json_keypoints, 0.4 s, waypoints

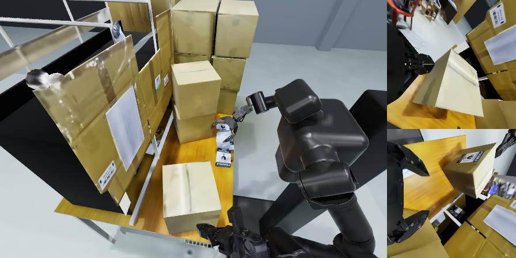R 344 -191 215, 65 47 -59, 74 -57 36, 103. L 367 335 238, 78 -29 -56, -56 -72 -40, 0. Camera 361 552 1041, 11 -69 -72, -99 -16 1
{"right": {"points": [265.7, -247.9, 286.6, 298.4, -156.4, 193.1, 389.4, -226.2, 237.6]}, "left": {"points": [273.4, 370.6, 305.2, 360.9, 328.1, 234.2, 372.1, 342.5, 242.3]}}

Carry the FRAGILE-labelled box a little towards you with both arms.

{"right": {"points": [302.6, -204.1, 285.8, 323.9, -115.5, 186.4, 423.1, -162.9, 241.5]}, "left": {"points": [267.3, 374.9, 298.7, 352.5, 330.8, 226.0, 364.9, 343.1, 235.7]}}
